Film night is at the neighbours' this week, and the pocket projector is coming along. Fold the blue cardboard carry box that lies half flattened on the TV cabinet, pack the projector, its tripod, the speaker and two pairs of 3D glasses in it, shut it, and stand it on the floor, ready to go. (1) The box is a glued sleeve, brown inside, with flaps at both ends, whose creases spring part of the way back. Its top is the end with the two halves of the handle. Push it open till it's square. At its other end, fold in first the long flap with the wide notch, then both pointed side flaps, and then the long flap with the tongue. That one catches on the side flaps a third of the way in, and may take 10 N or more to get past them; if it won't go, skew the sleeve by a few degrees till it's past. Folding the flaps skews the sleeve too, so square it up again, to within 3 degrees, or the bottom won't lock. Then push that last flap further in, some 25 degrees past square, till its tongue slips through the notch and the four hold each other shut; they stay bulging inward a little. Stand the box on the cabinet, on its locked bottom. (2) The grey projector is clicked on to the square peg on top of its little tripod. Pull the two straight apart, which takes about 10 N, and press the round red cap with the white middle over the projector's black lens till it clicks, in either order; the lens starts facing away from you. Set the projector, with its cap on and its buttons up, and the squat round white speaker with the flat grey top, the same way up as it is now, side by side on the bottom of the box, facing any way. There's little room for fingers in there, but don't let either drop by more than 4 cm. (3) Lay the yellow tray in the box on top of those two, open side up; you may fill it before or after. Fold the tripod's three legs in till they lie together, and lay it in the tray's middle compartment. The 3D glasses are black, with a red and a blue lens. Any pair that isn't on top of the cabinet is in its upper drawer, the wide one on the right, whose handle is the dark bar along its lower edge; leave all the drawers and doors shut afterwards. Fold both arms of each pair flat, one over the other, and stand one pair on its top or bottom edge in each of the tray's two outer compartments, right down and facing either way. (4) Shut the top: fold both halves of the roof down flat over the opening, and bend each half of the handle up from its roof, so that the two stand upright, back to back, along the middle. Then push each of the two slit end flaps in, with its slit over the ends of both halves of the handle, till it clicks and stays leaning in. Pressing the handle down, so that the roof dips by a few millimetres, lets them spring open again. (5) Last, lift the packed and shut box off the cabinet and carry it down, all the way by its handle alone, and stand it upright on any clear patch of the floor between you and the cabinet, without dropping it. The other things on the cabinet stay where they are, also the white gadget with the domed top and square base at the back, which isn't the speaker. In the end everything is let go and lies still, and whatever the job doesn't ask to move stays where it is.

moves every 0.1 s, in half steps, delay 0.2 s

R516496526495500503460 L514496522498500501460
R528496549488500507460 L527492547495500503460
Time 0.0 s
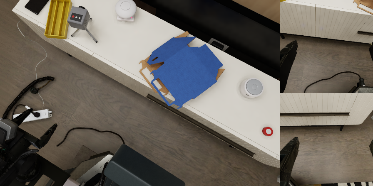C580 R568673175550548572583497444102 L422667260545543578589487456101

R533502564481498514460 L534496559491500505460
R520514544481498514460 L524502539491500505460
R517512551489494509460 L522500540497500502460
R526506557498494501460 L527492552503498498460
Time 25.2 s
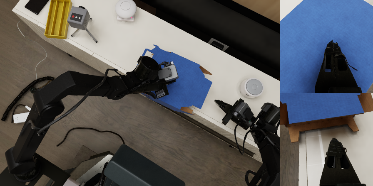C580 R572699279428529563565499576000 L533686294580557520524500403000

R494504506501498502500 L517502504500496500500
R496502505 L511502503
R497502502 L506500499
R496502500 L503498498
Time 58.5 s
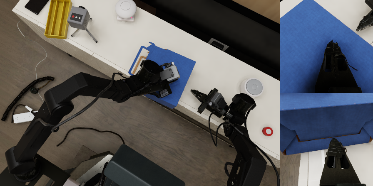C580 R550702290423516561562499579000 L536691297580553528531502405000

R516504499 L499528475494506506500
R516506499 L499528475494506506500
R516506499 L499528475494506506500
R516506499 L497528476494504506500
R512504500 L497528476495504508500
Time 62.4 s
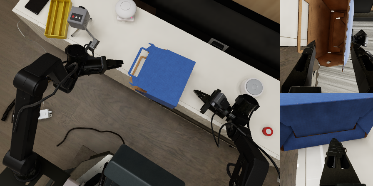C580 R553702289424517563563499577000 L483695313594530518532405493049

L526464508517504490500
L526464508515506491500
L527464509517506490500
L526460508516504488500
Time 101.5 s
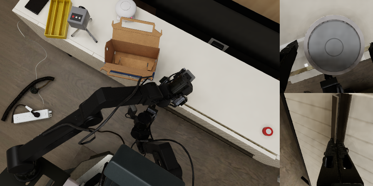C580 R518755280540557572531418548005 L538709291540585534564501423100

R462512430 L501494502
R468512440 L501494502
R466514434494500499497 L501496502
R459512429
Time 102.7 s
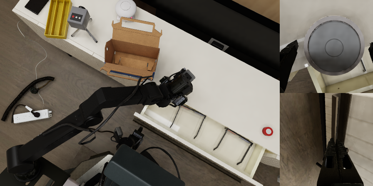C580 R503756253540560569534420550004 L538709292540585535564501423100

R477516455489494497497
R478514460490494499497
R478516457490494499497
R479516459490494499497
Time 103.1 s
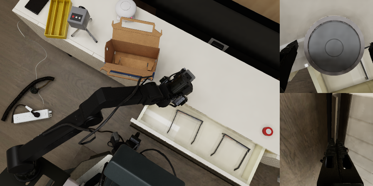C580 R499756247540563567535422552004 L538709292540585535564501423100

R481516462490494499497
R484516466491494501497
R484516466491492501497
R484516466492492498497
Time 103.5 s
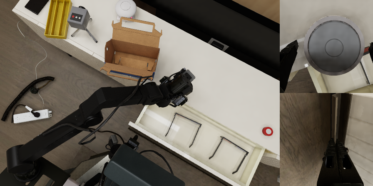C580 R497756243540564566536423553004 L538709292540585535564501423100

R485516467492494498497
R488516472492494498497
R490516476493494500497
R492516479493492500497
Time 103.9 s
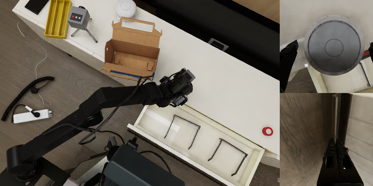C580 R496756240539565565537424554004 L538709292540585535564501423100

R492516479493492500497
R490516480494494499497
R492516479493494497497
R493516481493494497497
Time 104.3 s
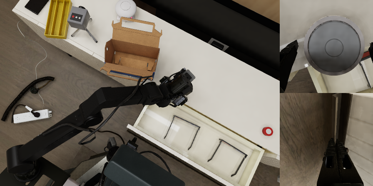C580 R495756240539565565537424554004 L538709292540585535564501423100

R493516481494494499497
R491516482494494499497
R493516481494494499497
R494516483494494499497
R494516483494494499497
R494516483494494499497
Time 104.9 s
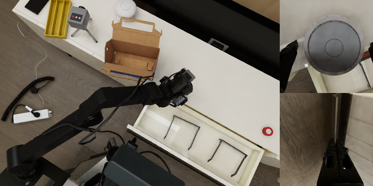C580 R495756240539565565537424554004 L538709292540585535564501423100

R494516483493496500497
R492516484493496500497
R492516484494494499497
R492516484494494499497
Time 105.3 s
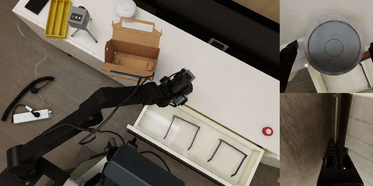C580 R495756240539565565537424554004 L538709292540585535564501423100

R493516485494494499497
R493516485494494499497
R493516485494494499497
R498508492497498499497 L499500498499500498466
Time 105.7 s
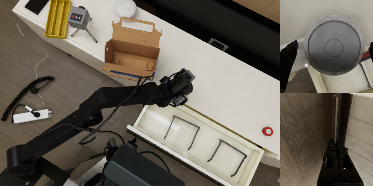C580 R495756240539565565536424554004 L538709292540585535564501423100

R500502500500500500497 L500500500499500498466
R500502500500500500519 L497500499498500501479
R499504498500500500519 L498502501500500500486
R497502499500500500515 L501500502500500500486
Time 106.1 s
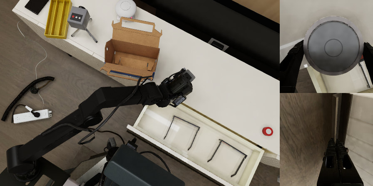C580 R495756240539565565536424555006 L538709291541585534564500423081

R501492506 L500502500500500500486
R502490508
R502490508
R502492508
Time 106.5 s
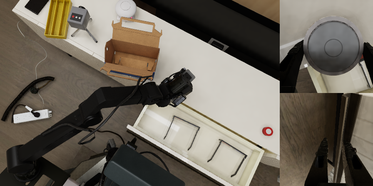C580 R494758238537567565535425556023 L538709291541585534564500423081

R501492506
R500492507
R498484482497490511500 L500470500501500497490
R501476460492478521500 L500440500501502494490
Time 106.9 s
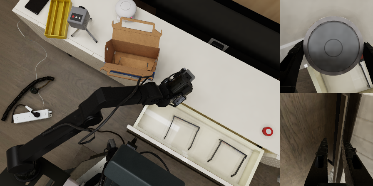C580 R495758238538566564535425556023 L538709291541585534564500423081

R505478466492484514500 L503442501503500493490
R524470471492488514500 L507430507505496490490
R536466466489486521500 L507430507507496489490
R543468467490488518500 L504440507506496491490
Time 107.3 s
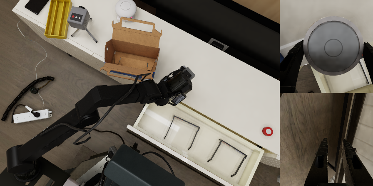C580 R495756232524573564535432564023 L537703292542584535564500423081

R553464475492492514500 L505444511508492490490
R555458475493494516500 L503448517508488490490
R566456469492494517500 L503450520510486489490
R548466482495498510500 L503460512506490491490
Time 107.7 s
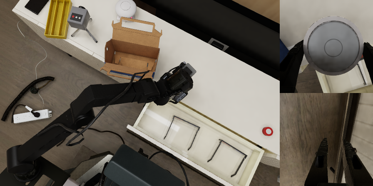C580 R502751225509579560537441572023 L537694294543581540567501426081

R547458488498506508500 L503460512505490490490
R542446488500510512500 L502458515508488490490
R547434485501510513500 L501452521510486489490
R536450494502508508500 L505460511506490491490
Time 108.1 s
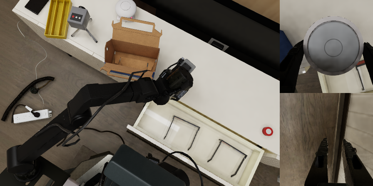C580 R511744220503582557541447574023 L536689298542577547573502431081

R533448496505510509500 L503460512506490491490
R535440492505514511500 L501458513508488490490
R542428488505516511500 L500452519510486489490
R530446496505512509500 L501458513507490489490
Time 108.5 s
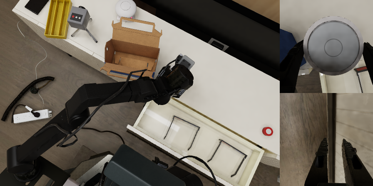C580 R518735218501583556549451572023 L535685301541574554578503437081

R530446496504512510500 L501462513505490490490
R535440492502514511500 L498462515506486491490
R545426489505516511500 L496458517508484490490
R531442500508512509500 L502462511506490491490
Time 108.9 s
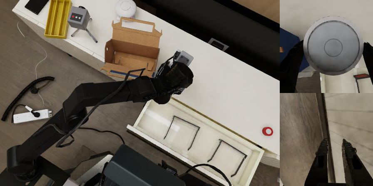C580 R524726215501583556558454567023 L534680304539570560583502444081

R537446503505514509500 L500462512506490491490
R547448500502518511500 L495458515508486490490
R559434504506524513500 L494454518509484488490
R542446512508518509500 L497462511505490490490
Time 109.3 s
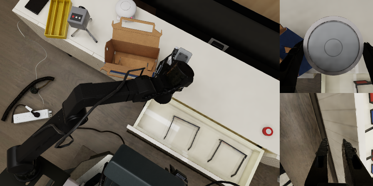C580 R530717212501583556566458562023 L533676307535566566587503451081

R551466522507520507500 L495464510506490491490
R563482530505524509500 L490462513506486491490
R578486532504530507500 L489456516507484489490
R583486531504532507538 L485454518508482490490
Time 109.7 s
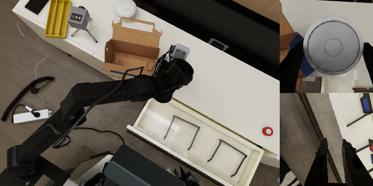C580 R539710214502583556576462553023 L531672310532562571591502458081

R583488531505532509538 L483452518507482489490
R584490530506532506525 L483452515507484489490
R585492528505530504507 L473454517504484491490
R584492526506530506500 L462460514500484493490
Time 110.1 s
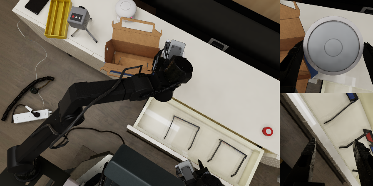C580 R553709219507582557586467538057 L528667313526558577595500468081

R581492525506530506500 L456464516500484496490
R581494525505530504500 L441474518490488499490
R578494525506528506500 L428484516483494503490
R578496525508528505500 L419486517480494505490
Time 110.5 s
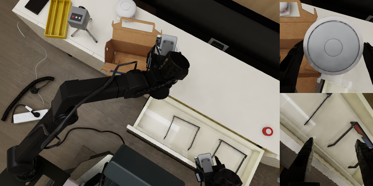C580 R567708223514581557593470520060 L521662315520559579597497478081

R552498512504518502500 L447482514488494500490
R550502512504516502500 L449484513487496501490
R556502515506522506500 L439490512480498503490
R573502519506526506500 L421488516480496505490
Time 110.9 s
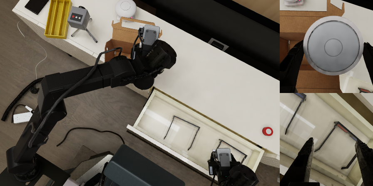C580 R579707227520579558596473504060 L509662317515569571598498481081

R548502513504516502500 L447480516491494501490
R550504512505516504500 L449486513490494499490
R558504514507522507500 L440500509482496502490
R574502518508526505500 L420504514479494508490
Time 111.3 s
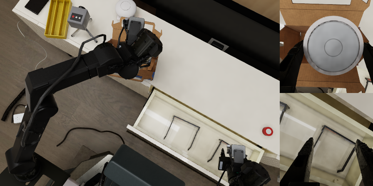C580 R589706230525577558597476490060 L497662319513577562598499482081

R576502521510526505500 L438514514489494505490
R577504518511528507500 L464528510496496500490
R570504515509524506500 L478538502
R570506515510524508500 L483548499
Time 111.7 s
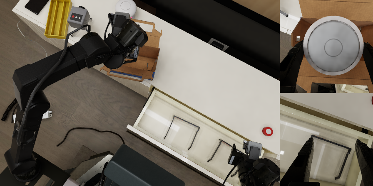C580 R602706233531575559594482472060 L486666321508584553599500484081

R568504519511524507500 L488544500
R564506517510522505500 L491538501
R539508509505512504500 L494522501
R532506506505510504500 L497504502
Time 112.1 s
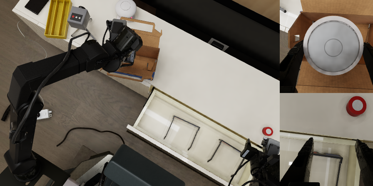C580 R615705237538571559589490456060 L483676320508585552599501484081

R530506507506510506500 L502490503
R531504509505510504500 L502486503
R525504506505508504500 L502488503
R519504505504508502500 L502488503
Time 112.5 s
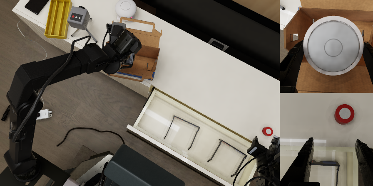C580 R621705238540570559586494449060 L482679320507586551599501484081

R518504503504506502500 L502490503
R517504504504506502500 L501494502
R517504504502506503500
R517504504502504503500
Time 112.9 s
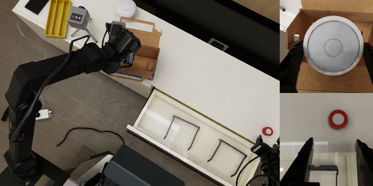C580 R625705239542569559583497445060 L483678320508585552599500484081

R512502504
R507504500
R500504500
hold
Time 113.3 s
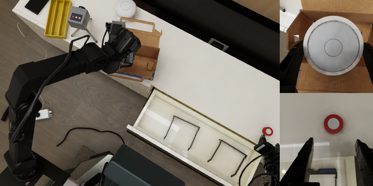C580 R627705240542569559582499443060 L483677321508585552599500485081

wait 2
R508518514 L506520506497508499490
R517534525502502499500 L510538513497514499490
R521546530 L505562511492508502490
R517550527 L497576502485502507490
R510534520 L498558497487500506490
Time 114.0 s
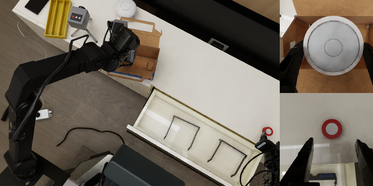C580 R630708242543568559581499442060 L484679322513585552598498479081

R509526518 L497548499486500504490
R509524518 L501536502488498500490
R510524520 L499538506489498502490
R506520513 L497532499492500502490
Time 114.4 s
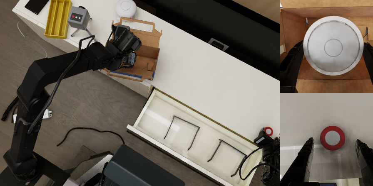C580 R633714246543568559581499442060 L484690322511589544597499478081

R501512506 L497528499492498502490
R499504503 L498524501492498502490
R497504499 L498524501492498502490
R497504499 L498526501492500502490
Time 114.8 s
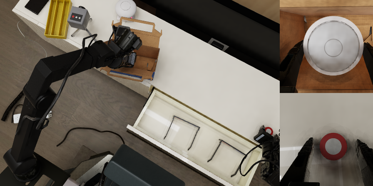C580 R634716248543568560581499442060 L484694322509591540598500478081

L499524498492500502490
L498522501494498501490
L498520501494498501490
L497516499
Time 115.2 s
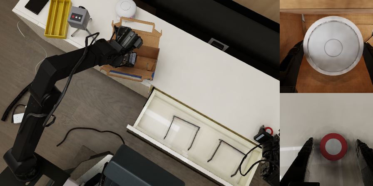C580 R634716249543568559581499442060 L484697322508593536598500478081

L497510499
L499506498
L499506498
L499506498
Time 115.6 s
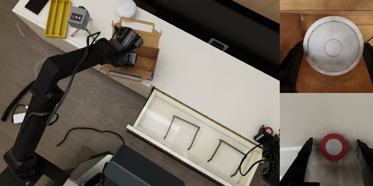C580 R634716249543568560581499442060 L484699322508594534598500478081

L499508498
L499508498
L497506499
hold
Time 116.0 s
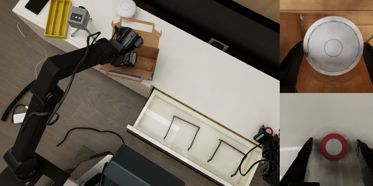C580 R634716249543568560581499442060 L484699322508594534598500479081

hold
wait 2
L502500499500502500514
L502500496500502500507
L503498498
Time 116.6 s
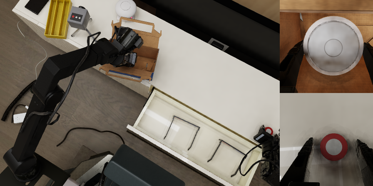C580 R634716249543568560581499442060 L484700322508594534598500479082

L504500495
L502466487
L499432479
L503404477
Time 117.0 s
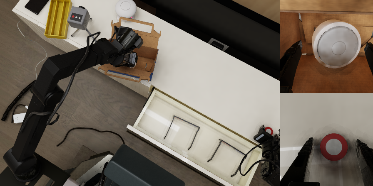C580 R634716249543568560581499442060 L484699322508594534598499479088

L504396476
L499394468
L495392461503502498500
L477420493508504498500
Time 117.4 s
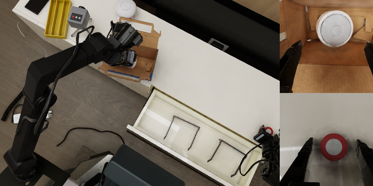C580 R634716249543568560581499442060 L483683317507594533598500479088

L459452525510504496500
L441478546511500498500
L457494529
L457500529506500501500
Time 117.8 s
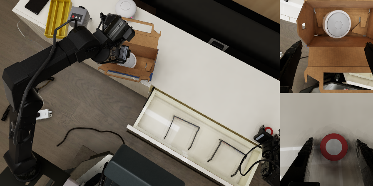C580 R634716249543568560581499442060 L477668318510592538597499477088

L450498538506504499500
L434496550509500499500
L453496534507498500500
L456500532507500500500
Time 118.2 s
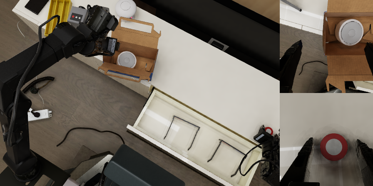C580 R634716249543568560581499442060 L468668325511590542597499476088

L450506538506504499500
L433506548509500499500
L452504532507498500500
L453506531507500500500
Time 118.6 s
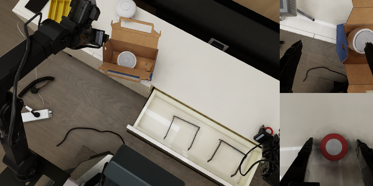C580 R634716249543568560581499442060 L459667332513588547597499474088

L450510538507502500500
L436512544507498500500
L453510531504500500500
L460512527506500501500
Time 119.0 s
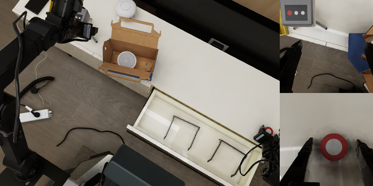C580 R634716249543568560581499442060 L450667340514585551597499474088

L466514525
L467516523503500501500
L472514520
L479510515
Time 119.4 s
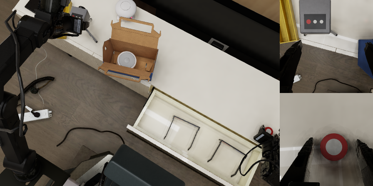C580 R634716249543568560581499442060 L442668345515582555597500474088

L482510513501502502500
L486510511
L486508511
L486510508500500500500
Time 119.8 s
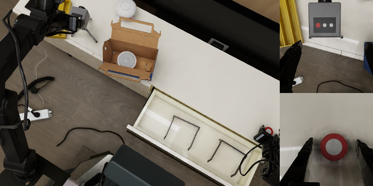C580 R634716249543568560581499442060 L439669348515582556596500474088

L486510511
L491508508
L496508505
L499506503
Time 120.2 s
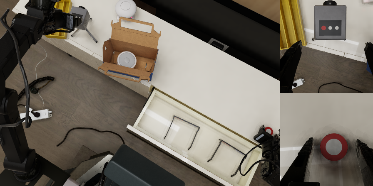C580 R634716249543568560581499442060 L436669349515581556597500474088

L501504502
L501504502
L501504502
L501504502
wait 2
